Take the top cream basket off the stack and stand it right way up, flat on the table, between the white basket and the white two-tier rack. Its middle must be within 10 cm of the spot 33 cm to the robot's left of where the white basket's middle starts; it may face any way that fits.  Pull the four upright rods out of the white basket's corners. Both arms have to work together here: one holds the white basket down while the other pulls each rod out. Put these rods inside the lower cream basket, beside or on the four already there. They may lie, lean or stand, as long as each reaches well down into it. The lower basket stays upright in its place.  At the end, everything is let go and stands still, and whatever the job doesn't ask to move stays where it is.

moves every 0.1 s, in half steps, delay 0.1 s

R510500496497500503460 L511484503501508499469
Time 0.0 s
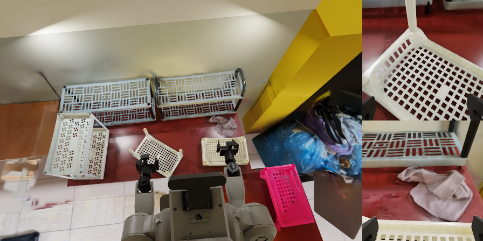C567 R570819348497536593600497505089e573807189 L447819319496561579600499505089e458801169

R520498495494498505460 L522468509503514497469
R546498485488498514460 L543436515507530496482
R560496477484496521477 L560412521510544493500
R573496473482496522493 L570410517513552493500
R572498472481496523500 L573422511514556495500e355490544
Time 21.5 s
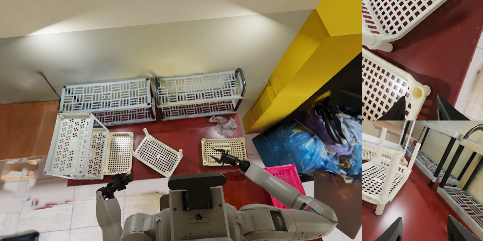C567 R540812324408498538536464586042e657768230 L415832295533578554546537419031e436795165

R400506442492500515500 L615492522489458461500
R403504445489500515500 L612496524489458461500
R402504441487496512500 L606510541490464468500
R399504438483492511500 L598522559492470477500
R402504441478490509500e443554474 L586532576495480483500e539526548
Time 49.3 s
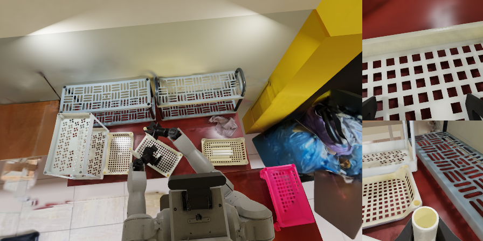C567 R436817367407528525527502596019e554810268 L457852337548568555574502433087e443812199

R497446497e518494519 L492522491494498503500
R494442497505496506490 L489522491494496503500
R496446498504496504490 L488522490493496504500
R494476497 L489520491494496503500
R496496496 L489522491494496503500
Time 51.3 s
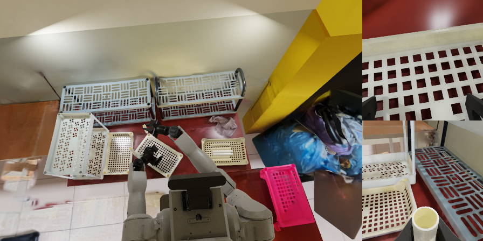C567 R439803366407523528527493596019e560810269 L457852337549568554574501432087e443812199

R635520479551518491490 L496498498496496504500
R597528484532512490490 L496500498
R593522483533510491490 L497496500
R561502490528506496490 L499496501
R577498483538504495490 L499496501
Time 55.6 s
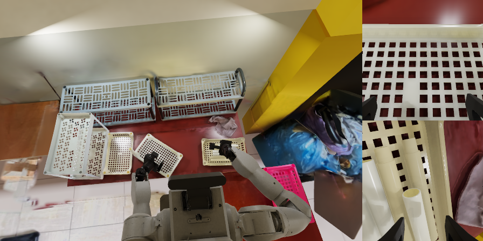C567 R568841345493589545517456588040e642787238 L459846326541567562584500445087e455809185

hold
hold
hold
R500498500 L499504499
L499508499
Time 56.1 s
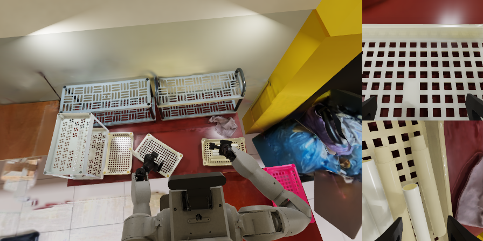C567 R568841345493589545517456588042e642787238 L459846326541567562584500445087e455809185

R496482498 L499522499
R494464497499498501500e492508494 L500530497
R464448487495492510500e483516494 L499534496
R437440482495490518500 L502528496
R389452456488484528500 L500524494
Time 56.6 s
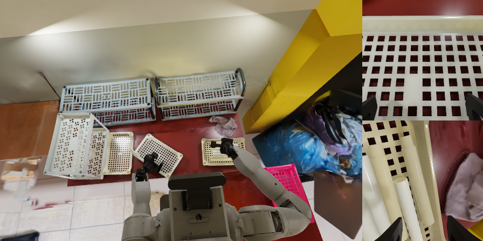C567 R566833345490589544517458589042e640788238 L458850326540567562584501445087e455809185

R369454449486480532500 L499522490
R363452455486478535500e431556499 L499520490
R366450458487478536500e421562497 L498522491
R359450453487480539500e414562498 L499522490
R358450449486480538500 L498524489494498500500
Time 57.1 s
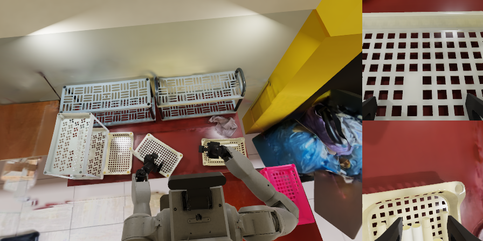C567 R536823332460587528510474596042e629797238 L458852326541565564583502445087e455809185

R363450458486478535500 L498524489494498500500
R367448468487478536500 L499522487494498500500
R370446495487478539500e391548532 L499522487493498501500
R368450513483476540500e378546545 L499522487493498501500
R361446535481474545500e368538567 L498522489493498501500
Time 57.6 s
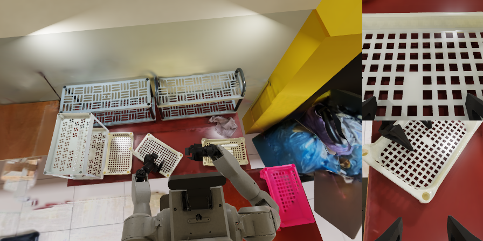C567 R505813324432573506497488599042e609808243 L458852326541564564583502445087e455809185

R358440549481474547500e364528582 L496522487493498501500
R402454541489482532500e404514561 L498520489493498501500
R399456541489482532500e403508560 L498520489493498501500
R382454538484478536500 L498520489493498501500
R368476540488482528500 L498520489493498501500
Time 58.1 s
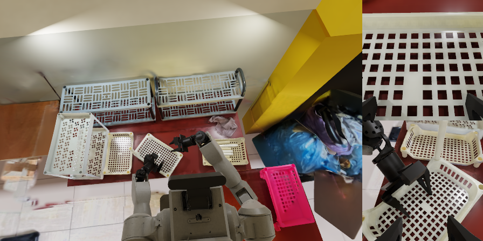C567 R479803332414548484481499598042e583813256 L458852326541564564584502445087e456809185

R354478534493488522500 L496520487493498501500
R351496515497492514500 L496520487493498501500
R358514508497498506500 L498520489493498501500
R366536499 L498522489493498501500
R372546490e431484523 L498520489493498501500
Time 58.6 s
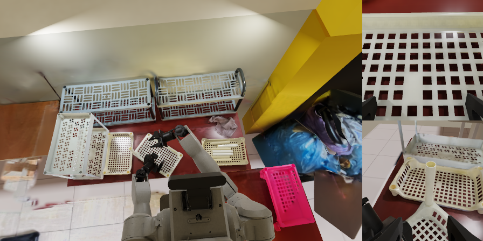C567 R446805337410535475474502597042e558811266 L458852326541564565584502445087e456809185

R389544486e448484521 L498520489493498501500
R406534483 L496522487493498501500
R428522493 L496522487493498501500
R437516487 L498520489493498501500
R452510487e492490524 L498520489493498501500
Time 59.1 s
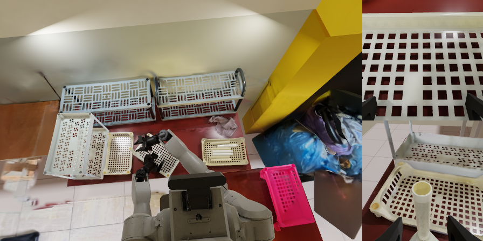C567 R422816334410536476475502597042e545808268 L458852326541564565584502445087e456809185

R468506492e506490530 L498520489493498501500
R490498504 L498520489493498501500
R508500520 L498520489493498501500
R508504512 L498520489493498501500
L496522487493500501500
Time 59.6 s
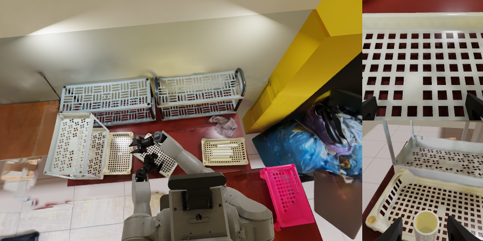C567 R416816332410535475474502596042e543807271 L458852326541564565584502445087e456809185

L496520487493500501500
L496520490493498501500
L498522489493498501500
L498520489493498501500
L496520487493498501500
L496520487493498501500
L498520489493500501500
L498522489493500501500
L496520487493498501500
R500500500501500499460 L498520489493498501500
R500500500501500499460 L498520489493498501500
R500498500500500500471 L495520488493498501500
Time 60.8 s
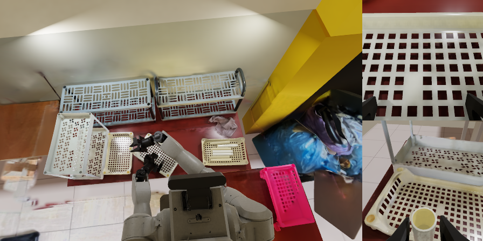C567 R416816332410535475474501597024e544807271 L458852326541564565584501445087e456809185

R499498499500498500482 L496522487493498501500
R499500499500498500482 L498522489493500501500
R500498500500500500482 L498520489493500501500
L498520489493498501500
L498520489493498501500
R500496497 L496522487493498501500
R499492499 L495520488493498501500
R499480499 L498520489493500501500
R499470499e519494523 L498522489493500501500
R500460497e521492529 L495522488494498503500
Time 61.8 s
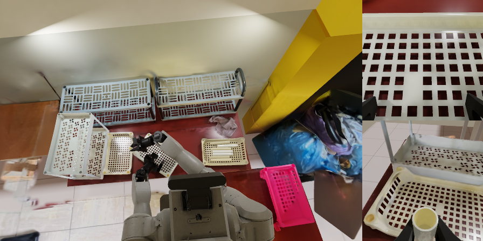C567 R416816332410537476475501597019e544806272 L458852327541564565584501445087e456809185

R504448502 L496520487494498503500
R503450503 L495522488493498501500
R496448498500498506490 L488526487491496502500
R494454497501496507490e506492519 L488528487491496502500
R494476503e506494516 L492522488494498503500
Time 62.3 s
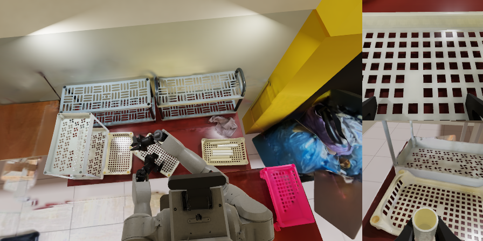C567 R417809332410536475474502597019e548806276 L459852326542564564583501445087e456809185

R500496503 L491522487494498503500
L492522488494498503500
R501506499 L492522488494498503500
R501504499 L492522488493498504500
L492522488493498504500
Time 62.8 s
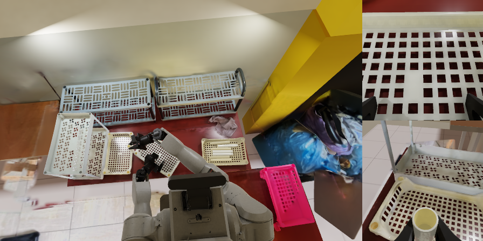C567 R416806333410535475473500596019e548805278 L459852326542564564583501445087e456809185

L491522487494498503500
L492522488494498503500
L492522488493498504500
L492522488493498504500
L492522488494498503500
L492522488494498503500
R509498510501502499490 L492518488493498504500
R519494523504502499490 L491516487493498504500
R547492554514506498490 L492510488494498503500
R572490584520510498490 L493502490494498503500
R599488599527512497490e583490540 L496500493494498503500
R614492597531514496490e596490534 L497496497
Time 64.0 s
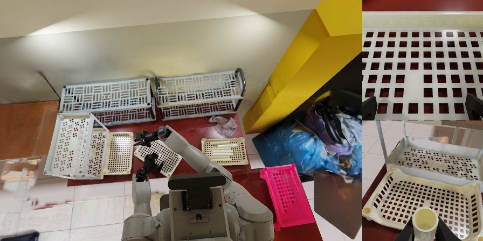C567 R425806342409538482477493597019e555805280 L459852326541565564584500446087e456809185

R629498575534512493490 L499496499
R636502559534512493490
R638506541536512492490
R636514530536514489490
R587512512522508491490
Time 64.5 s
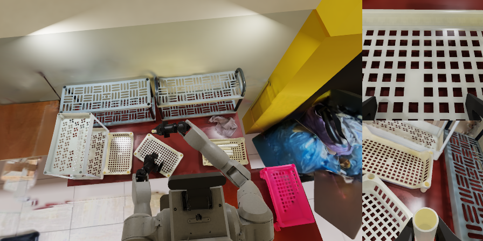C567 R456805359411545505487464592019e580803283 L458852326540567563584500446087e456809185

R577512497527508488490
R554506494527508491490
R570502479534506490490
R563516486527506488490
R583522481533510483490 L500498500
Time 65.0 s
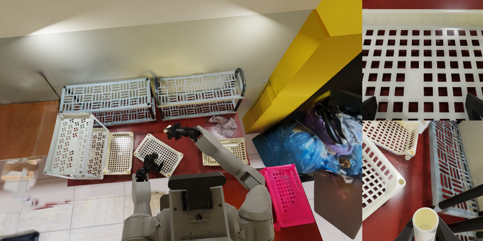C567 R474806360416548525491442581019e599803275 L458852325540567563584500446087e456809185

R566514486527510486490
R576514471530510483490
R562514478525508485490
R585518471522510480490 L500488500
R564514481513508485490e550484462 L500488500
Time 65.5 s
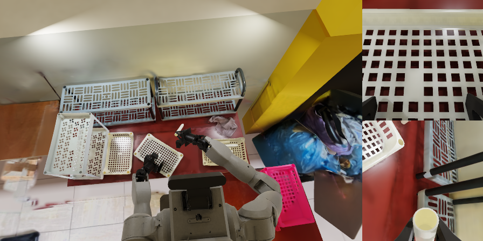C567 R492809356426550545489425565019e616799265 L458852325540567562584500446087e456809185

R582512476518510481490e563476453 L501480501
R562514484512508484490 L500486500
R579514471506512480490 L497466494
R614522471505520473490 L493448490
R639528465496528472490 L488432481
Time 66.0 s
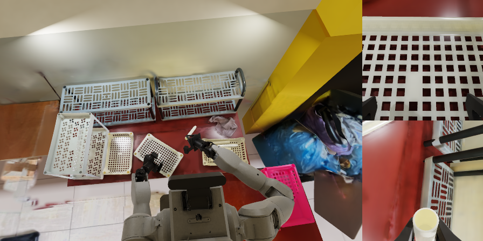C567 R510812351439555557483420558019e630793256 L458846325540567562584499446087e455809184

R645544459484532474490 L485430475
R636544459475536479490 L487448477
R631542456471538483490 L492464483
R631542459465546489490 L499482493
R629544457462550491490e524480443 L503494497
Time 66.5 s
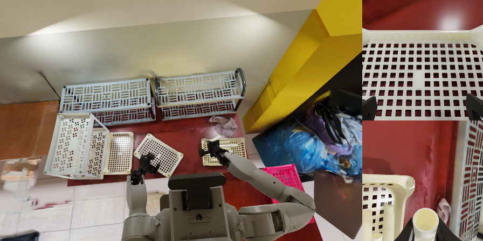C567 R545822343471574560491435575019e646781244 L454833321539567563584501446087e452807180

R621546460463550496490e510494440
R611552458463550498490
R572562461470536500490
R541562476483518499490e478526458
R512544489493506501490e469536463
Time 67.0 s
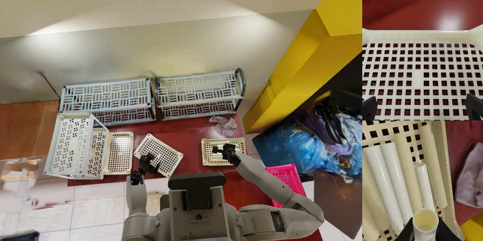C567 R571832336494589545519456588019e650778234 L455833320540567562584500446087e452806180

R496532493
R492518494 Le513502502
R497504500 Le513502502
hold
hold
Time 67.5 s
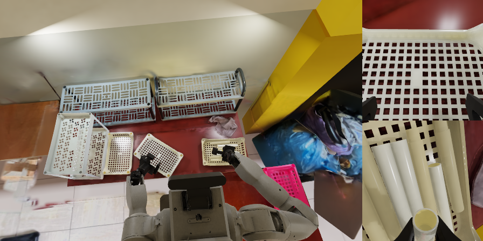C567 R571838334494590543522459589019e646783230 L455833320540567562584499446087e452807180

hold
hold
R500500500500500500526
R500500500500500500526
R500500500500500500521
hold
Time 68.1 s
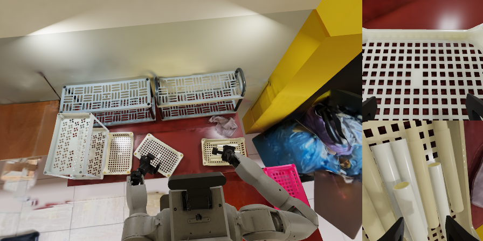C567 R571838335494590543521459589041e646783230 L455833320540567562584500446087e453807180

hold
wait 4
R500498500
R500494500
R499476499501500501500e491510487
R499458499501500504500e491510481
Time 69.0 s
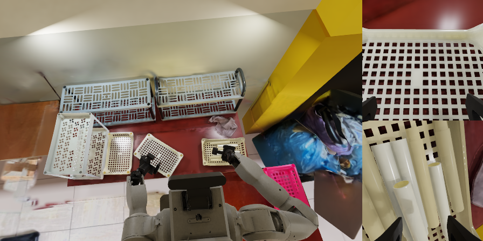C567 R572837335494590543521459589042e646783229 L455833320540567562584500446087e453807180

R496434490501502516500
R490426474496502525500
R494420464496502531500
R496422463497502535500e475514423
R493446466497502527500e465524432
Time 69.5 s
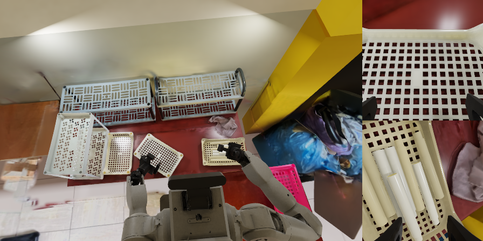C567 R574818333481588544530462588042e646782222 L455833320540567562584500446087e453807180

R486468470496502522500
R483490475495498513500
R496496493
hold
hold
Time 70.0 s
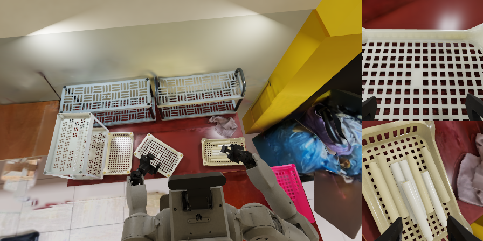C567 R572812328470585542535468588042e641785213 L455833320540567562584500446087e453807180

hold
hold
hold
hold
hold
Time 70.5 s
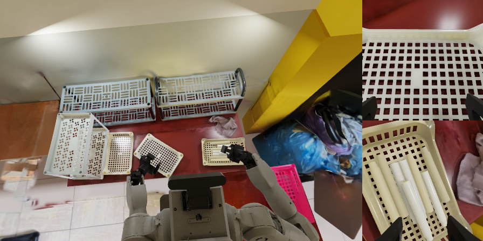C567 R572812328470585542535468588042e641785213 L455833320540567562584500446087e453807180

hold
hold
hold
hold
hold
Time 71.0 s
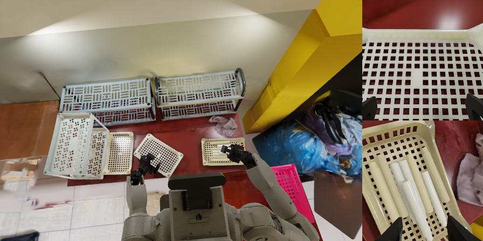C567 R572812328470585542535468588042e641785213 L455833320540567562584500446087e453807180

done
